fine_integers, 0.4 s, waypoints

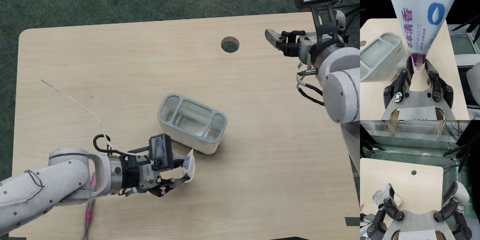R 563 -238 297, 82 13 -55, 14 -99 -2, 126. L 339 -7 108, 7 -92 -39, -100 -7 -1, 28. Camera 118 20 1057, 33 -2 -94, -7 -100 0
56280,-23829,29742,-26887,-1809,-14458,12620,33944,-656,10816,15596,-14527,10440,2844

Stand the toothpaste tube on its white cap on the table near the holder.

56280,-23829,29742,-26887,-1809,-14458,12620,33821,-761,9657,15568,-14387,10408,0
